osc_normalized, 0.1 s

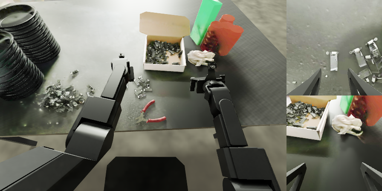R 607 -272 115, 85 -7 -52, 0 -99 15, 99. L 640 123 56, 26 3 -96, 12 -99 1, 47. Base. Camera 217 25 622, 50 0 -87, 0 -100 0

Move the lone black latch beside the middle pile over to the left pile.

[0.000, 0.000, 0.000, 0.000, 0.000, 0.000, -0.98, -0.004, 0.009, -0.010, 0.004, 0.007, 0.002, 0.04, 0.000, 0.000, 0.000]
